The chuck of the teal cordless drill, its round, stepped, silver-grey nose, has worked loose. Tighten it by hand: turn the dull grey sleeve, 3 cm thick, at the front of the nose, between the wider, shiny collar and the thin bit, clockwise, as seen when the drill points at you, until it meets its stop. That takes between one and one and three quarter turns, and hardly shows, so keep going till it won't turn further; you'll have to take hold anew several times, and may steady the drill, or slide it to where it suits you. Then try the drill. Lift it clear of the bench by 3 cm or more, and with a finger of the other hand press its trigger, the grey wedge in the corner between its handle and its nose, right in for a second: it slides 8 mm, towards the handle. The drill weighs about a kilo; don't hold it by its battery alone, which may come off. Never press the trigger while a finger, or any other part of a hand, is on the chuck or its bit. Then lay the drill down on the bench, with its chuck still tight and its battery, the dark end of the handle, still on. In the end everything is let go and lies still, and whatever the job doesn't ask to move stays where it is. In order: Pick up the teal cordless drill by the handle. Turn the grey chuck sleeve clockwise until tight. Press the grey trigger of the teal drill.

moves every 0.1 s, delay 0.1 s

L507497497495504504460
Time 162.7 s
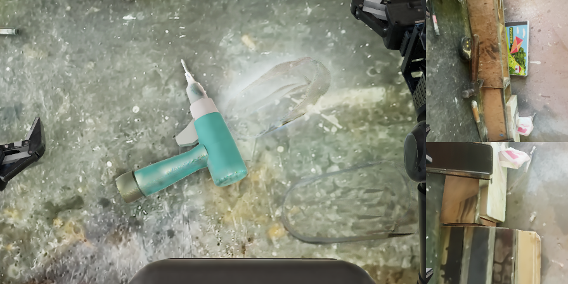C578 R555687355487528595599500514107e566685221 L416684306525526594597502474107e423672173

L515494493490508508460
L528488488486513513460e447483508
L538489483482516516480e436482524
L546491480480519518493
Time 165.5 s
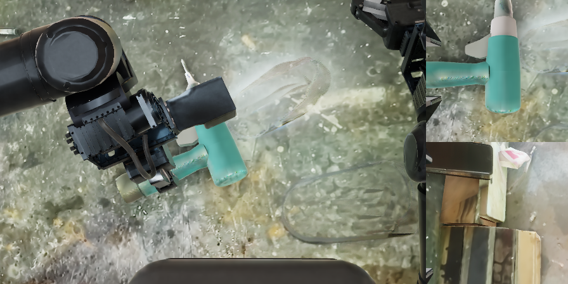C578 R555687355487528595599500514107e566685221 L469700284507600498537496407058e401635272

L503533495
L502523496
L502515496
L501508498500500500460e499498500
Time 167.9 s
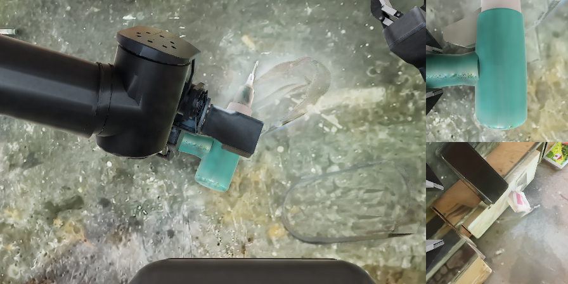C578 R553676345472526592566435538058e601670217 L472710298489599497456493411041e418605285

R492495478507487479500 L511493521505526505490
R492496477507488479500 L513493519505526505490
R492496476507489479500 L515494518505526504490e517488501
R491496475508488479500 L516494516506526504490e513492501
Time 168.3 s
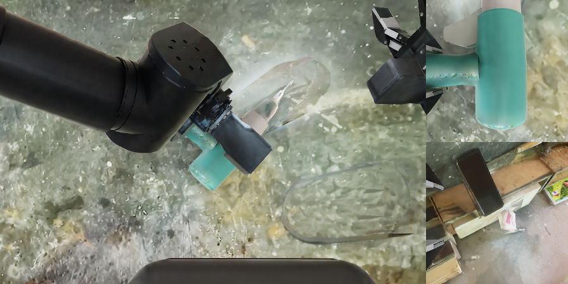C578 R550673336465525590536414537058e613658213 L477708304484598508425493434041e428597286

R490497474508488479500 L516494513507525503490
R490499474508488480500 L517491509510524504490
R489498473508488480500 L518488506512523506490
R489499473509489480500 L519487503514523505490e518494500
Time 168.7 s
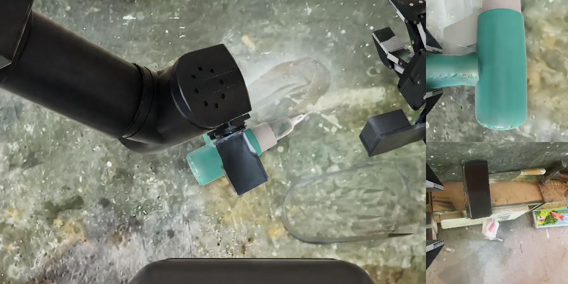C578 R547670328458524588507404529058e621647212 L483706307483596523409494459041e434594286

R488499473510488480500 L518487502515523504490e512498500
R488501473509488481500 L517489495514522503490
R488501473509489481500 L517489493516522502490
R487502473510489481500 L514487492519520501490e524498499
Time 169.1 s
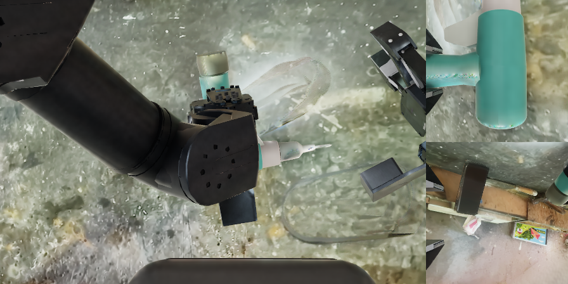C578 R542668316450522584471405508058e627632213 L491701306491586550400494493041e442592286

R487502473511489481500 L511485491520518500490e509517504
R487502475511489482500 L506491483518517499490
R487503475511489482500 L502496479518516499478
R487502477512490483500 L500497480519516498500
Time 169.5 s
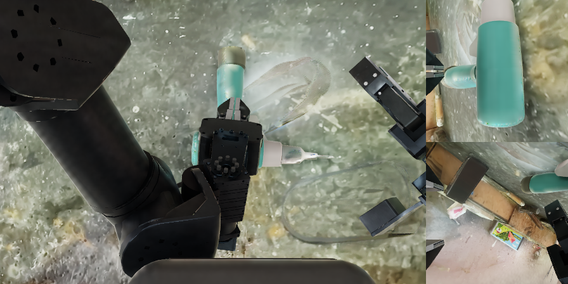C578 R537667307443521579447417484058e629624215 L496693302509567574402495517000e446597287

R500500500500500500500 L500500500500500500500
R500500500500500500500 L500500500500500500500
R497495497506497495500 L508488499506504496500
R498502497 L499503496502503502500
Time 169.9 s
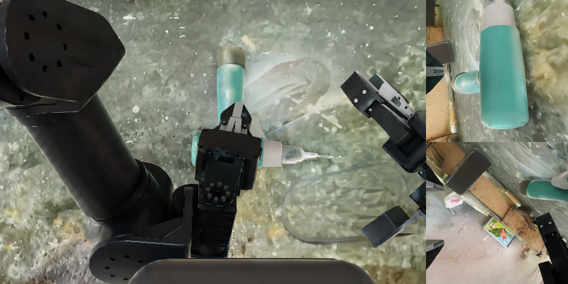C578 R536666305441520579443421478058e630622215 L497692301513562577402496520000e444601288

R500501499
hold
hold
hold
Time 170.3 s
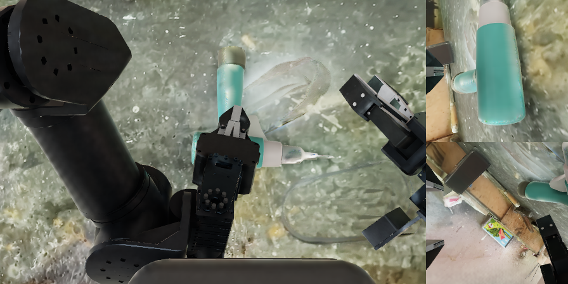C578 R535667304441520578442422477058e630622215 L497692301513562577402495521000e445601288

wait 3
L499499503493499501540
L499498506487497502540
L500491512481494501540e444484495
L502491515475494502528e444487492
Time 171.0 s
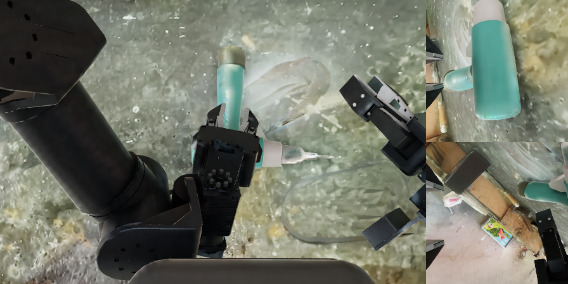C578 R535667304441521578442421477058e630622215 L495694301507577564402493520041e436597287

L504489520474493501516
L505490521475493501507
L503495522475493502500
L502499522475493503500
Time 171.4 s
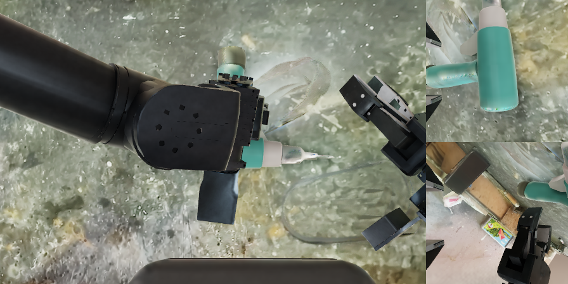C578 R535667304441521578442421477058e630622215 L495694307498596527401495513057e425595285

L502502519479493503500e509520506
L502505516482494503500e511527507
L502507508485496501500
L502505507490497501500
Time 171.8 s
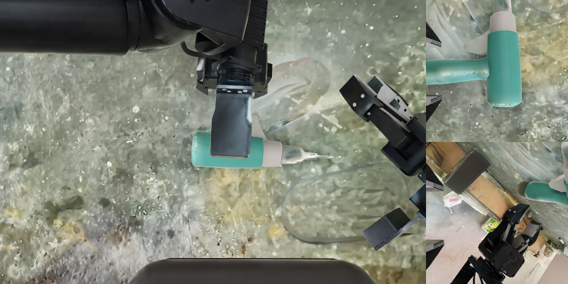C578 R535667304441521578442421477058e630622215 L495695312493600499401493507057e428600287

L501503503495498500500
L501501502
hold
hold
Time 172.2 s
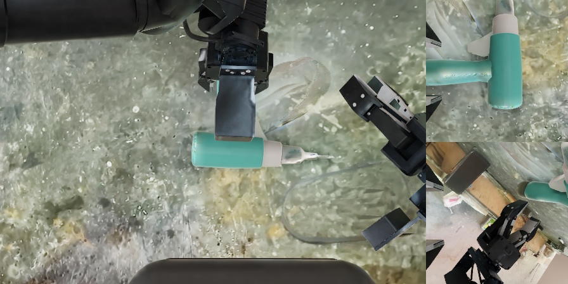C578 R535667304441521578442421477058e630622215 L495696313493600495400493506057e431604288

hold
L498516500
L496533500
L495539498
L498535496e499531500
L499524497e497527499
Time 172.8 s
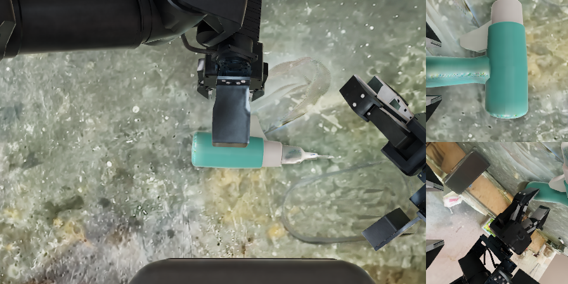C578 R535667304441521578442421477058e630622215 L494707313493600495400494507057e431609288

L500517496
L500507500500500499460
L500503501500500499460
L499501501500500500460
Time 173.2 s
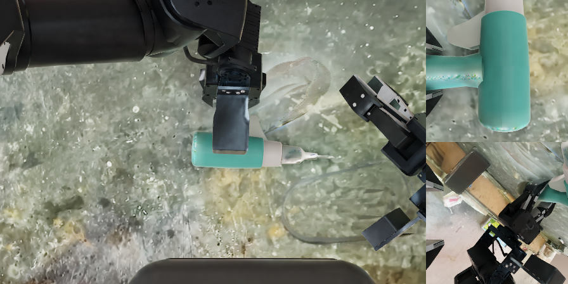C578 R535667304441521578442421477058e630622215 L494713312494600495400494507042e431616288

L500500500500499500460
L500500500500499500460
L500501501500500500460
hold
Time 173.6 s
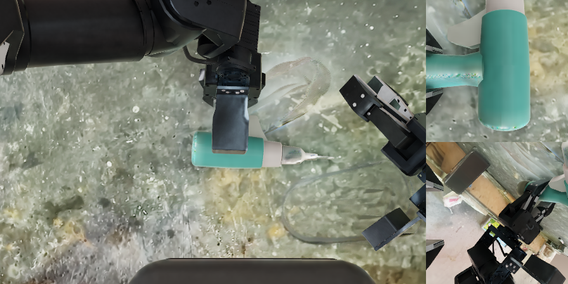C578 R535667304441521578442421477058e630622215 L494713312494600495400494507042e431616288

hold
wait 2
R499500498501499498500 L500498500503500500490
R498500496503498497500 L500495500506500500490
R498500494504497495500 L500491498511501499490
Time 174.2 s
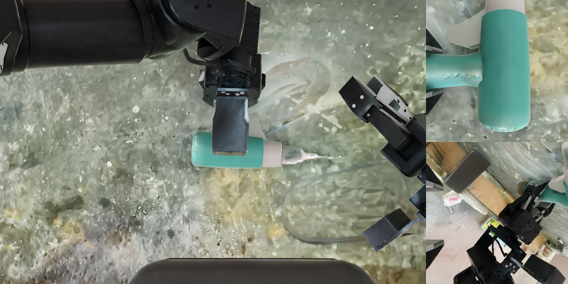C578 R535666303440520578441423475058e630621216 L494713312494600498400494506042e429615287

R498501493505497493500 L501486497515502499490
R497502493506496492500 L501482495518502499490e479495496
R496502492505496493500 L501480493520502498490e480498495
R497503493505496492500 L502481489520503497490
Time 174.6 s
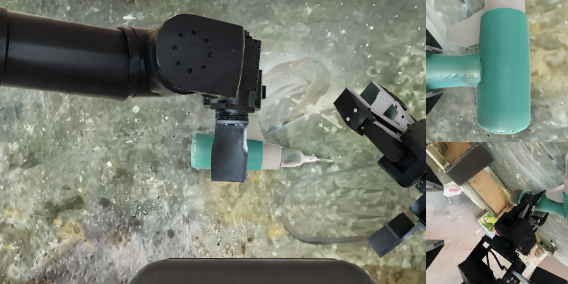C578 R533666300438519576436432465058e630619216 L494707311495597525400494506042e423613286

R497503493506496492500 L503481487521504498490
R497503493506496492500 L504482485521506498490
R497504494505497493500 L505483484520508498490
R496503495505497493500 L505485483519509498490
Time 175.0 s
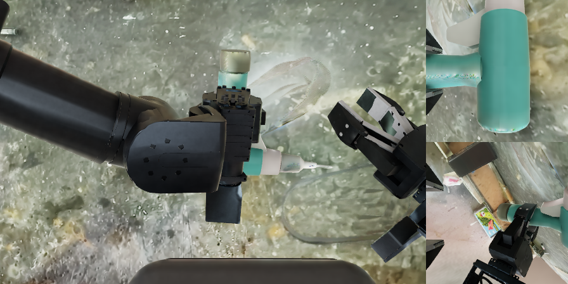C578 R531666297436519574431443455058e630618217 L495700308501584555401494511042e421613286

R495503495506496493500 L505487482518510498490
R495502495506496493500 L504488480518510497490e504512500
R496502496506497493500 L504489480518511496490e502516500
R495502496507497493500 L502492482516511496490
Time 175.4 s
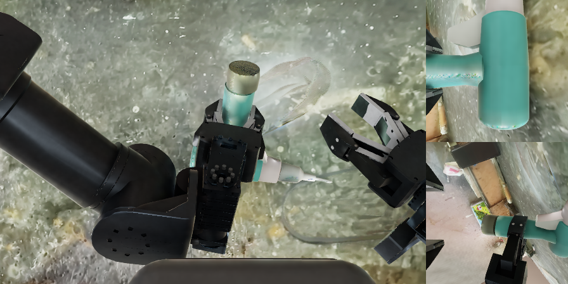C578 R529667295433519572429454446058e630619216 L497694302514564576403494523042e422616286

R495502497507496493500 L501493484516511496490
R495502498506496493500 L497493490516511495490
R494501498507497493500 L494493496516511494490e478516491
R493500499508497493500 L489487505516510492490e466512487
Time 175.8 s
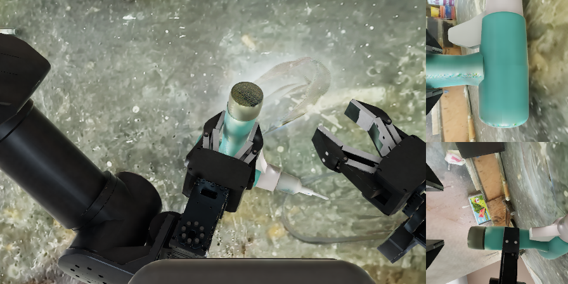C578 R526668292431519570429468438058e630621215 L497690297533542585408493539042e419621284

R493500499507497494500 L486481510515509490490
R493499499507497494500 L486472519511509489490
R492499499507497494500 L486465527507509489490
R491498500508496494500 L486457535503508491490
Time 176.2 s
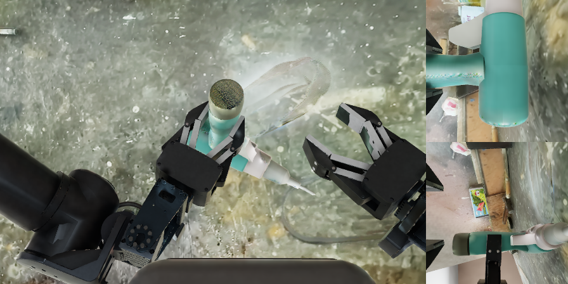C578 R523669291429519568430480431058e629625214 L492682303550524583414500552042e405618278

R491498500508496494500 L487456537500508493490e466455480
R491499500508497494500 L488451538499507493490e468456476
R490499499508497494500 L488450538499505492490
R491499500507497495500 L492452533500505492490
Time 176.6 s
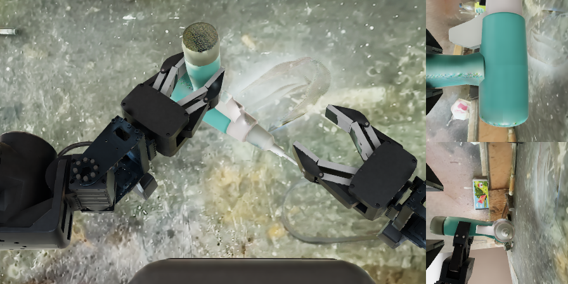C578 R519669290427518566433495426058e628630212 L487669317561525575421511561042e393603270

R492499500506497496500 L494457528500504494490
R495500501504498498500 L496466519501503495490e483486480
R496499501502499499500 L498472513502502496490e484495483
L500481508501500497490
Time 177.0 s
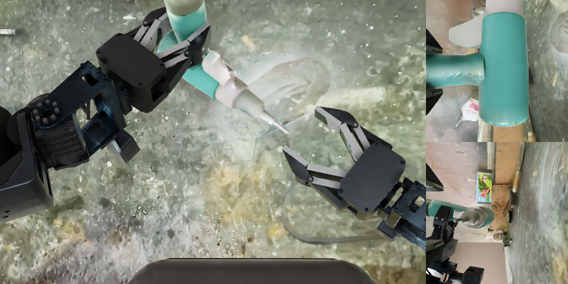C578 R517669290425518564435502424058e627633211 L484660324566524572425517564042e388595264

L503484505503500498490
L504488502503501498490
L503489501502501498490
L503489501
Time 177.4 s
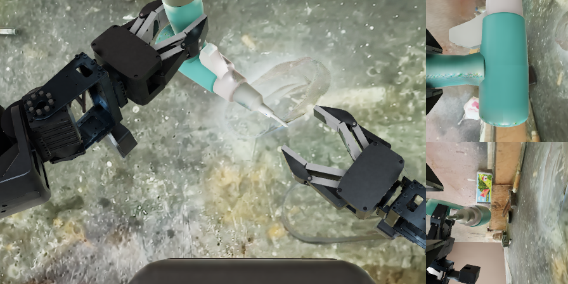C578 R516669290425517564435503424058e627633211 L484658325566523572425517564042e387595263

L502489502
L502492502
L501494501
L501497500
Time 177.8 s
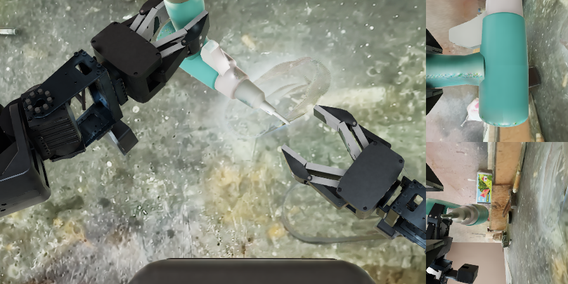C578 R516669290425517564435503424058e627634211 L484656325566521572425517564042e387595262

hold
hold
hold
R486504513501500499500
R472507525
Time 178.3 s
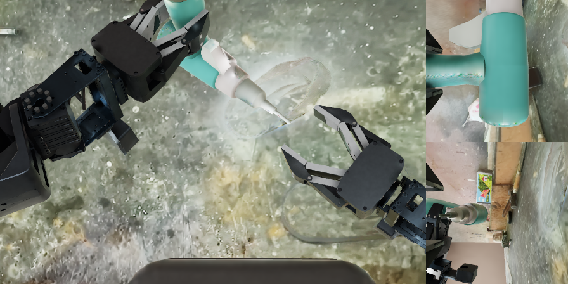C578 R514671291425520564436504423058e624639212 L484656325566521572425517564042e387595262

R469501531502502502490
R471499530502501502489
R478499521501500502493
R486498515
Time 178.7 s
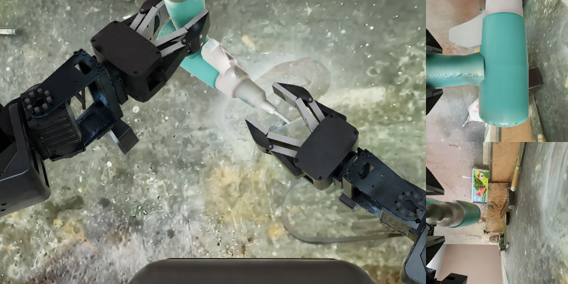C578 R503672301426517565435504424048e614657215 L484656325566521572425517564042e387595262

R494500507500500500474
R498501503500500500474
R500501501500500500483
R500501501500500500494
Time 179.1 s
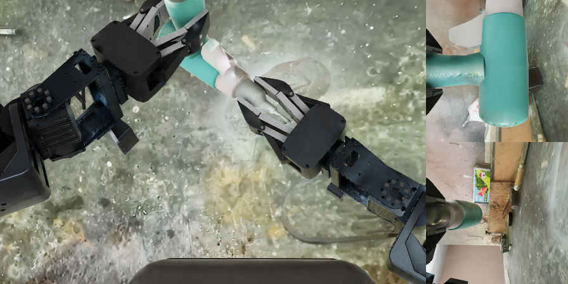C578 R501672303426517565435504424028e611661216 L484656325566521572425517564042e387595262

R501501501500500500494
R501501500500500500494
R501501500481505517504
R500500500462509534500
R501501501457510539500
R502500501457511539500
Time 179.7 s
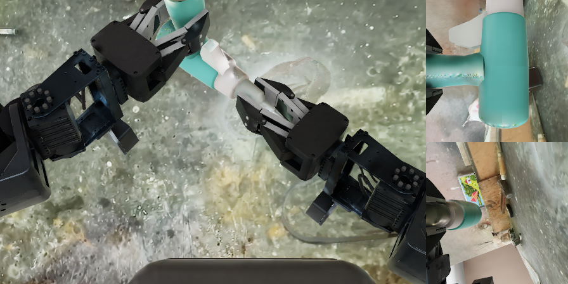C578 R501672303425517564438447442028e607665212 L484656325566521572425517564042e387595262

R502500501457511538500
R502500502457511538500
R502500502457512539500
R501500501457512539500
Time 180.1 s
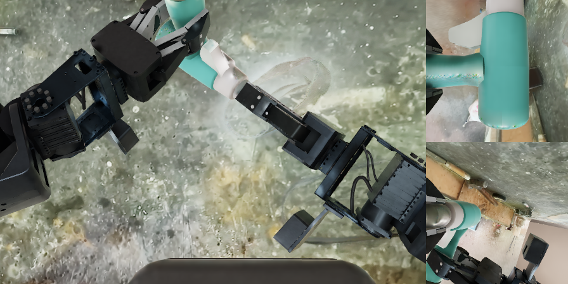C578 R501672303425518564473404495028e600671205 L484655325566521572425517564042e387595262

R501500501457511539500
R501500501457511539500
R502499501457512539500
R502499500457512539500
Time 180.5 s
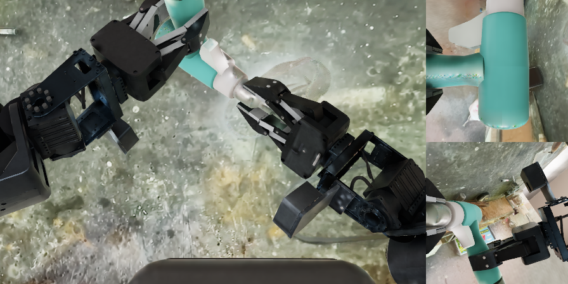C578 R501673303425518564537431562028e582678194 L484655326566521572425517564042e387595262

R502498500457512539500
R502498501457512539500
R502497502457512539500e444507498
R503496502457512540500e461506511
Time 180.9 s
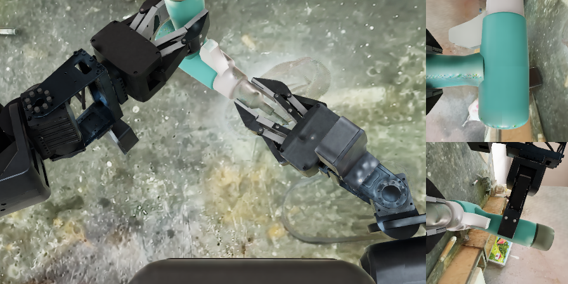C578 R501673302425518564565501576028e563682188 L484656325566521572425517564042e387595262

R504496503458511539500
R505496504456512539500
R505497503450513544500e502504516
R506497501442513551500e506502507
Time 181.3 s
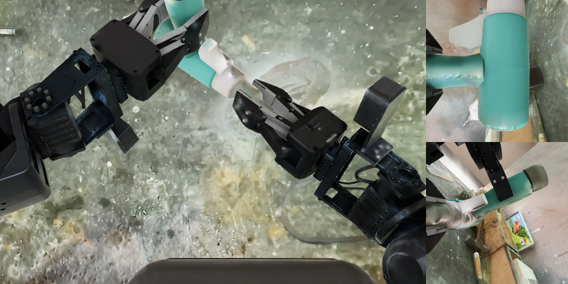C578 R500673303426516566557567548028e555683192 L484655326566521572425517564042e387595262

R506497499433514559500e506499497 L501501498
R507498499426515566500 L501501498
R507501497420515572500e500494480 L502503497
R505505495416514575500e498492475 L501506496
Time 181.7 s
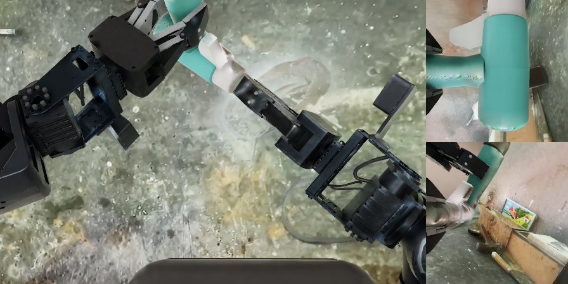C578 R501671305430515569521598500029e556683190 L484653327566518573425517564042e387595262

R501509492416512576500e497492475 L500509496
R494510488420510574500e495493480 L499509496
R491509487427509568500e495496488 L499508497
R489507487431509564500e496499499 L499507498
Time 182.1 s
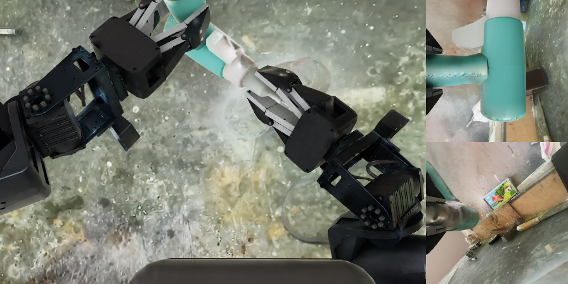C578 R504672306429516569449556435029e554681186 L485654326567519572425517564042e387595262

R488505488453504543500 L499505499
R489502489473501523500 L499502500
R493495494494499506500e503501502 L500497502
R497493498e506501501 L500495503
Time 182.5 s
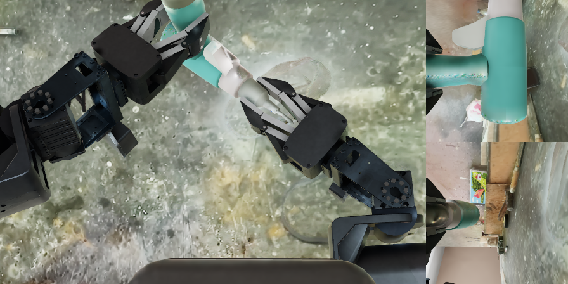C578 R502674303427519566434503425028e553681185 L484656325567522571425517564042e387595262

R497494499 L500497502
R497495499 L499498502
R497495499 L500498502
R498496498
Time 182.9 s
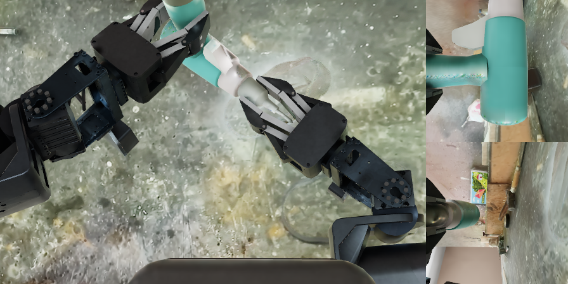C578 R502674303427519566434504425028e554681186 L484656325567521572425517564042e387595262

R498496498
R498497499
R499498499
hold
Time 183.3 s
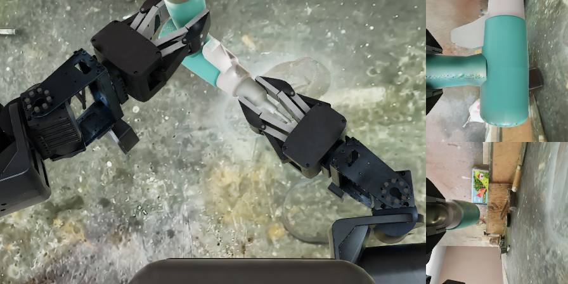C578 R502673303426518565434504425028e554681186 L485655325567521572425517564042e387595262

hold
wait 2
R500499500500500500520
R500499500500500500520
R502504502499501500514
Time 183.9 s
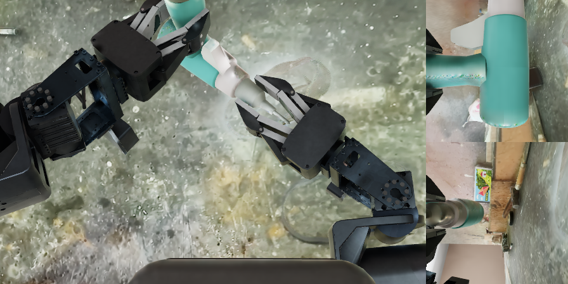C578 R501671303425516564435504424044e554681185 L484656326566521572425517564042e387595262

R502506502
R502505502
R502503501
R502502501
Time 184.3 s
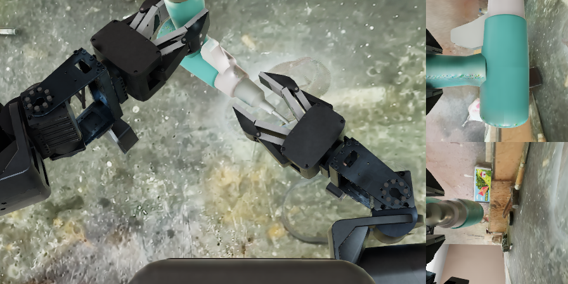C578 R501672303426517565435504424047e557681186 L484656326566521572425517564042e387595262

R501502500518496484500
R500501500535492468500
R497506496539489462500e576493518
R497504497540488462500e570490524
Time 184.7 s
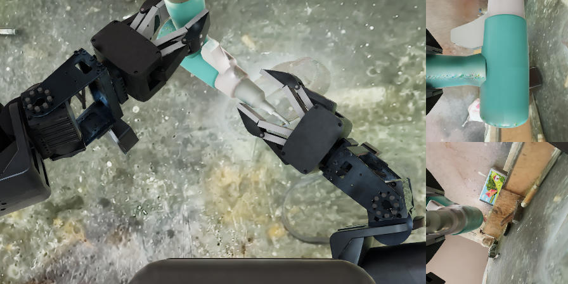C578 R502671304427516567450556433047e570680189 L484656325566521572425517564042e387595262

R497505496540488461500
R498503498540489463500
R498502498539489463500
R499502499539489462500
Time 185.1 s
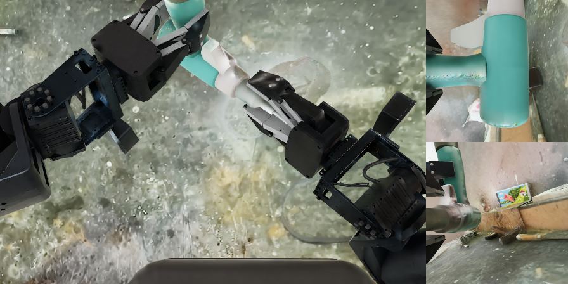C578 R502672304427516566504598480047e591675198 L484656325566521572425517564042e387595262

R498500498540489463500
R498500498540489463500
R497499497540489463500
R498498497540489463500
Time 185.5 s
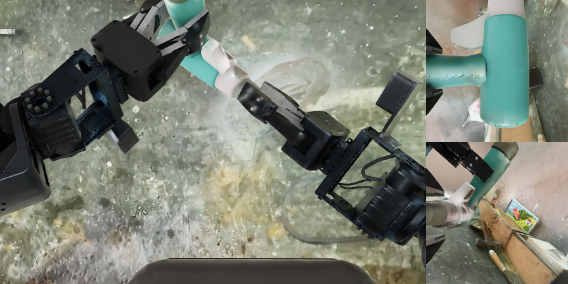C578 R502673304427517566554574541047e602669207 L484656325566521572425517564042e387595262

R498499497539489464500
R497499497539489464500e515487515
R497499497540489463500e514486515
R497499497540489464500
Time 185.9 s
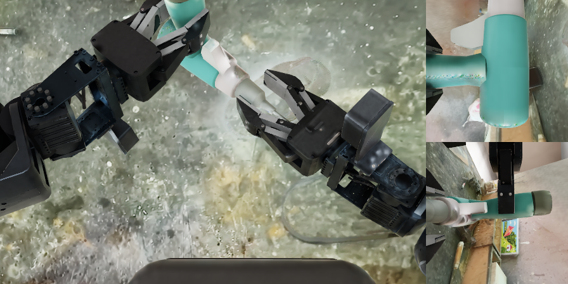C578 R502672304427517566567500574047e609663214 L484655325566521572425517564042e387595262

R497500496539489464500
R497500496539490464500
R498500497539490463500
R498501497539489463500
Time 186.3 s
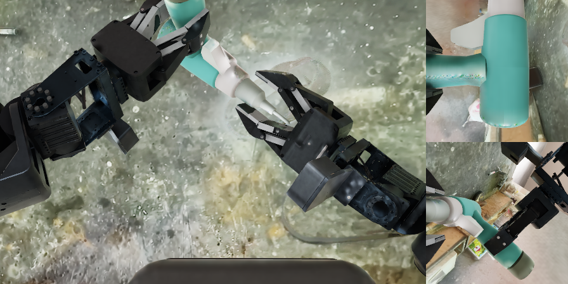C578 R502672304427517566536427558047e614657221 L484655325566521572425517564042e387595262

R498501498539489464500
R499503498539490463500
R500503499539491463500
R501503500539491464500
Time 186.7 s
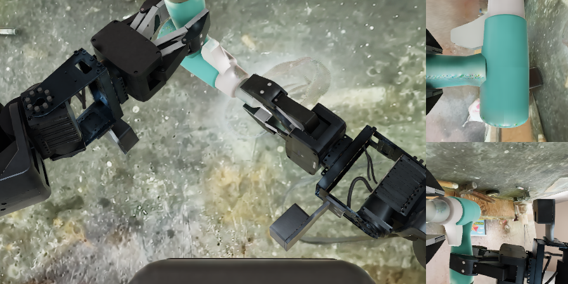C578 R501671303426517565481402503047e617651227 L484655325566521572425517564042e387595262

R501503500539490464500
R501503500539491463500
R502503501522495479500
R501502501505499496500
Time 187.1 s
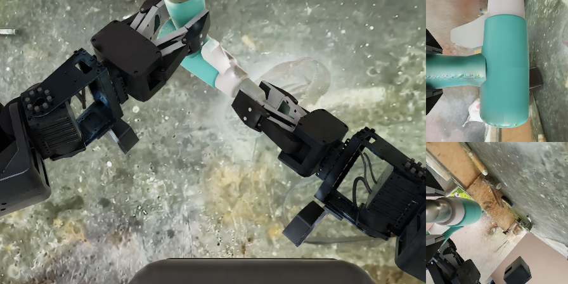C578 R501672303426517565446428457047e618648230 L484655325566521572425517564042e387595262

hold
hold
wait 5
R500503500
R500505499499501499500
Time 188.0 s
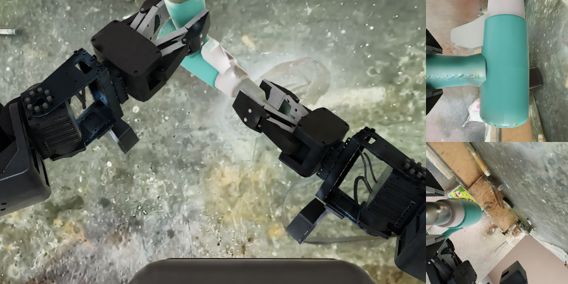C578 R501672303426516565445430455047e618648231 L484655325566521572425517564042e387595262

R500504499499501499475
R500500499500500500475
R500499500500500500484
hold
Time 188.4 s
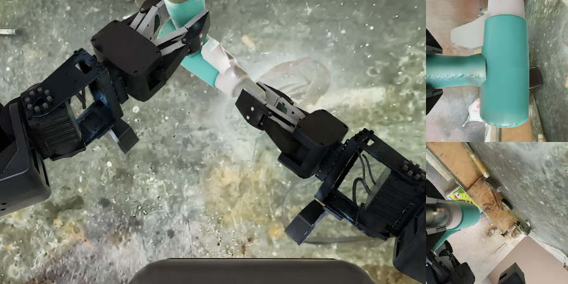C578 R501673303427517566444430455026e617649230 L484655326566521572425517564042e387595262

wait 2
R500500500482504517506
R500500500464508533500
R500500500460510537500
R500500500460510537500
